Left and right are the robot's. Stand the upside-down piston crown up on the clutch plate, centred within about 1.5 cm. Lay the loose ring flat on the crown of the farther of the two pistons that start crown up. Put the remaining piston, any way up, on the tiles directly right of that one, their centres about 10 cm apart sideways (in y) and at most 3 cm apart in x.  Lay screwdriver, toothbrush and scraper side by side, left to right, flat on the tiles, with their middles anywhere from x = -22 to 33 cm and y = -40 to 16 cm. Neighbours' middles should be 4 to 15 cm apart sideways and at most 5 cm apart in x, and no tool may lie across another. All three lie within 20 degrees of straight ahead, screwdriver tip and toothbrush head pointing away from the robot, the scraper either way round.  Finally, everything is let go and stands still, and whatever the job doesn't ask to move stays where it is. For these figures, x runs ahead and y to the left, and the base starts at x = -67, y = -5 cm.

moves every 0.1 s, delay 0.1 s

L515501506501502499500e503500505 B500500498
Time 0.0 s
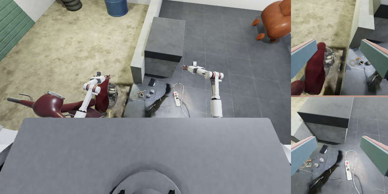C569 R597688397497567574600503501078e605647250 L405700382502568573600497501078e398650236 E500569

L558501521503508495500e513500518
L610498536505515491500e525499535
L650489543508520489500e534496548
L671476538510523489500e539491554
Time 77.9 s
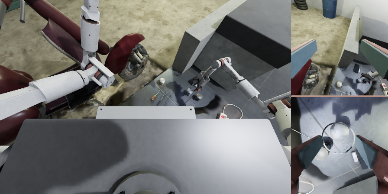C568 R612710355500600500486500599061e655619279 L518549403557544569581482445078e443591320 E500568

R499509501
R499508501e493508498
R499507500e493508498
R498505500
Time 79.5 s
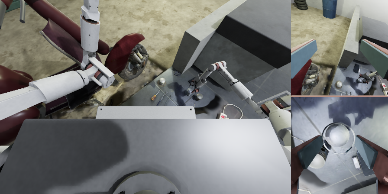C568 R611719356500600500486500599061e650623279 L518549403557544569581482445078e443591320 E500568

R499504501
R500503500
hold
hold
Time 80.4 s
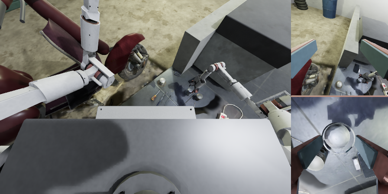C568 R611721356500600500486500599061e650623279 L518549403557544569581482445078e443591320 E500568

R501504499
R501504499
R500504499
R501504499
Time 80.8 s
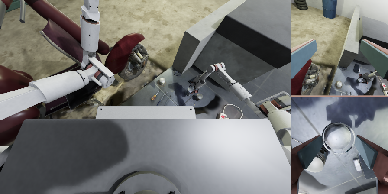C568 R612722356500600500486500599061e649624279 L518549403557544569581482445078e443591320 E500568

R501505499
R501505499e496505497
R500502499e496505497
hold
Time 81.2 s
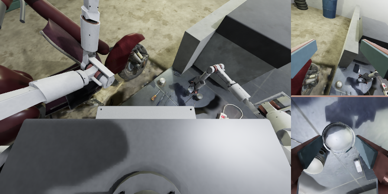C568 R612724356500600500486500599061e649625278 L518549403557544569581482445078e443591320 E500568

hold
hold
R501503502
R501505503
R500503502500500500514
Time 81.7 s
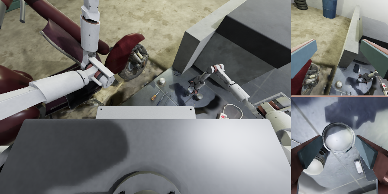C568 R612725356500600499486501599061e648625278 L518549403557544569581482445078e443591320 E500568

R499501501500500500513
R500500501500500500511
hold
hold
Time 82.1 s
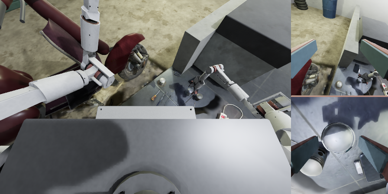C568 R612725356500600499486501599073e648625278 L518549403557544569581482445078e443591320 E500568

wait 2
R501494499
R501488499
R501487500
R501487500500500500505
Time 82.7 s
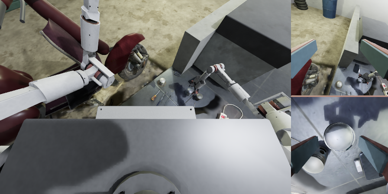C568 R612723356500600499485501599073e649625278 L518549403557544569581482445078e443591320 E500568

R501486500500500500505
R501490501
R500496501
hold
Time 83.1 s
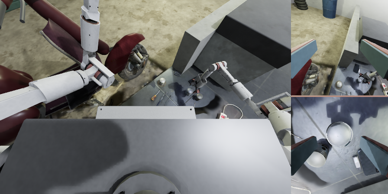C568 R612718356500600499485501599077e650623278 L518549403557544569581482445078e443591320 E500568

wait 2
R503499498500502500500e504499496
R511497492501508502500e513497488
R520494484502514503500e526493475
R529489475502519504500e535488465
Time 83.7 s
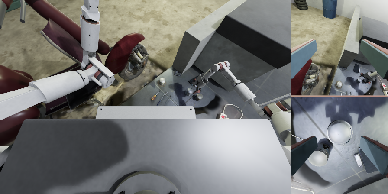C568 R615716354498600501494499600077e654622274 L518549403557544569581482445078e443591320 E500568

R534484469502522505500e540482457
R537480464502524505500e543476451
R535476461502525505500e541471449
R532473460501524505500e537467450
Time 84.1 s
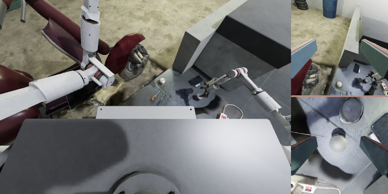C568 R627709341491599506529497596077e670614257 L518549403557544569581482445078e443591320 E500568

R527473461500522505500e532465455
R521475466499518503500e525467463
R516480473499513502500e517474472
R509488484500507501500e510483482
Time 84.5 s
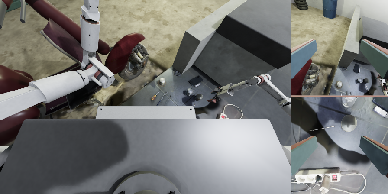C568 R637698326487599509556500583077e682601241 L518549403557544569581482445078e443591320 E500568

R504496493e504493493
R501499498
hold
hold
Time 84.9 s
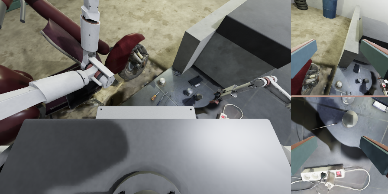C568 R639696324486599510560500580077e684597237 L518549403557544569581482445078e443591320 E500568

hold
hold
hold
hold
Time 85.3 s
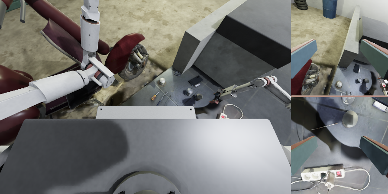C568 R639696324486599510560500580077e684597237 L518549403557544569581482445078e443591320 E500568

hold
hold
hold
hold
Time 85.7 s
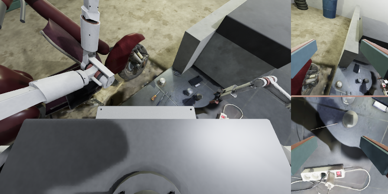C568 R639696324486599510560500580077e684597237 L518549403557544569581482445078e443591320 E500568

hold
hold
hold
hold
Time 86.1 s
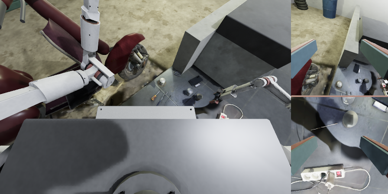C568 R639696324486599510560500580077e684597237 L518549403557544569581482445078e443591320 E500568

done
